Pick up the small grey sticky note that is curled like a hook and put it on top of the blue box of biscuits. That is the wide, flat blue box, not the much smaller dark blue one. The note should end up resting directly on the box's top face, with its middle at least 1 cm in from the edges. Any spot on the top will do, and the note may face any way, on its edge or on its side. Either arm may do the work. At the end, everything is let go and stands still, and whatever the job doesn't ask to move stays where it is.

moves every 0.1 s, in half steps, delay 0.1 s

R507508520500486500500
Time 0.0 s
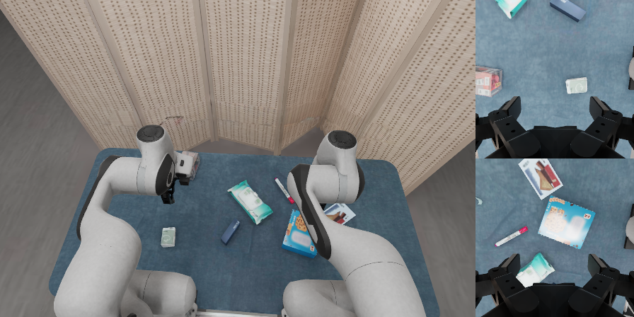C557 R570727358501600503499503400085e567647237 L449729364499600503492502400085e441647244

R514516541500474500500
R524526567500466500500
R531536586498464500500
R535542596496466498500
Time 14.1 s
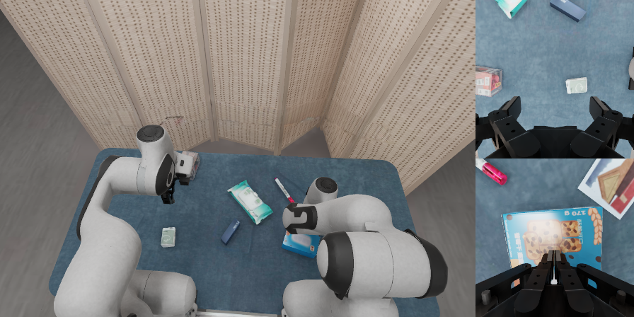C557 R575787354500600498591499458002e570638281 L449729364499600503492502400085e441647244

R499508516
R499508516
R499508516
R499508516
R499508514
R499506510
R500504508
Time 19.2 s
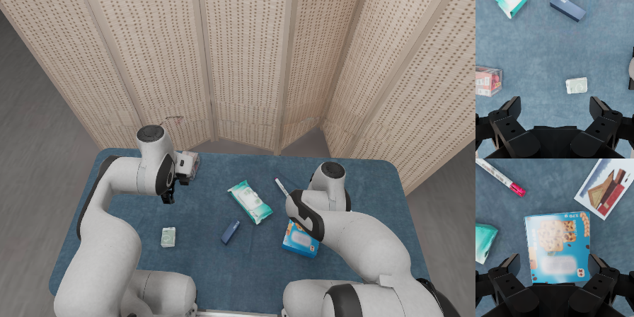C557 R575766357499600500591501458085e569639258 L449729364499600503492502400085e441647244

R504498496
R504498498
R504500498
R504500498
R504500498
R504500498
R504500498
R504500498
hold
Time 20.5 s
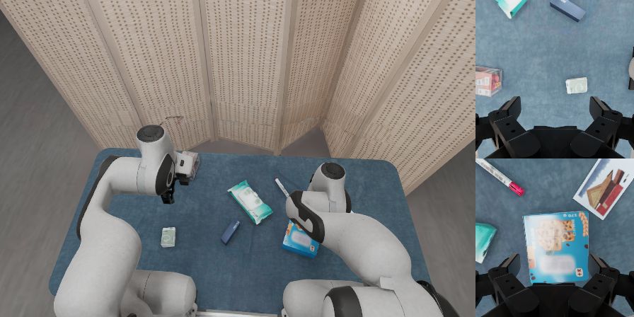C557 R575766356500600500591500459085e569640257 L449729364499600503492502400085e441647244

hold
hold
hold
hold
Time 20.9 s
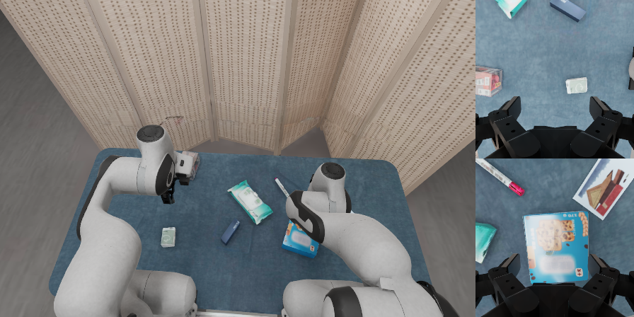C557 R575766356500600500591500459085e569640257 L449729364499600503492502400085e441647244

hold
hold
hold
hold
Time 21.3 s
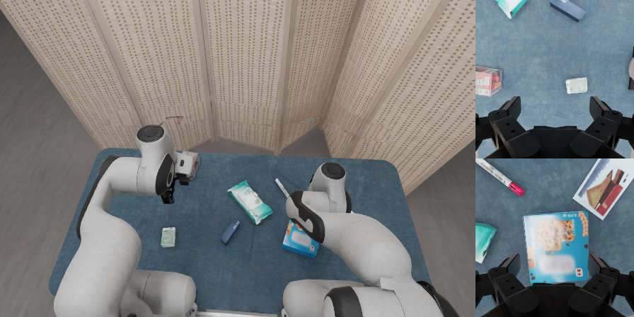C557 R575766356500600500591500459085e569640257 L449729364499600503492502400085e441647244

hold
hold
hold
hold
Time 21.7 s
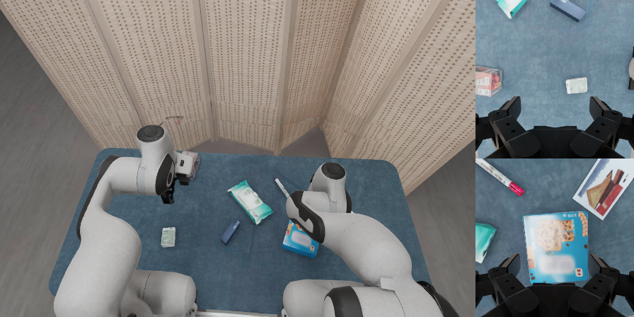C557 R575766356500600500591500459085e569640257 L449729364499600503492502400085e441647244

done
